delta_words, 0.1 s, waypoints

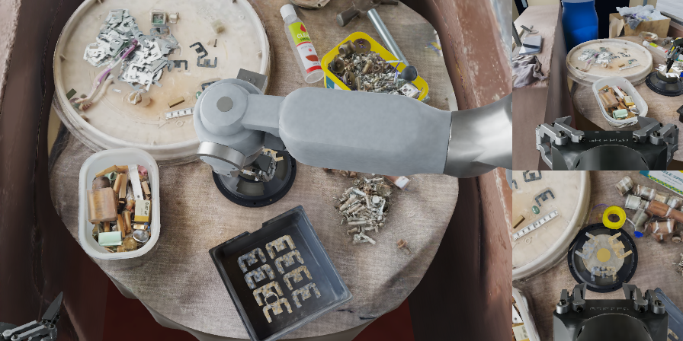R -18 930 386, 5 98 17, 95 1 -30, 57. L -319 829 174, 15 57 81, 98 1 -19, 102. Camera 1024, 0 92 39, 100 0 0

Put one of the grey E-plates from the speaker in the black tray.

R right 1 down 4 away 3 tipaway 0 open 1
